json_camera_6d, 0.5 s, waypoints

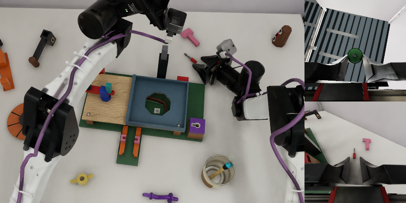R 153 -126 1006, -68 -63 38, 74 -61 30, 36. L 44 -227 530, 82 -5 -56, 25 -86 45, 52. Camera 863, 4 -44 -90
{"right": {"position": [0.153, -0.126, 1.006], "rotation": [-0.042, -0.487, -0.873, 0.735, -0.606, 0.303], "gripper": 0.036}, "left": {"position": [0.044, -0.227, 0.530], "rotation": [0.508, 0.512, 0.693, 0.252, -0.857, 0.449], "gripper": 0.052}}

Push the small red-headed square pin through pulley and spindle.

{"right": {"position": [0.143, -0.132, 1.018], "rotation": [-0.031, -0.517, -0.855, 0.742, -0.585, 0.327], "gripper": 0.034}, "left": {"position": [0.044, -0.228, 0.530], "rotation": [0.509, 0.511, 0.693, 0.250, -0.858, 0.449], "gripper": 0.010}}
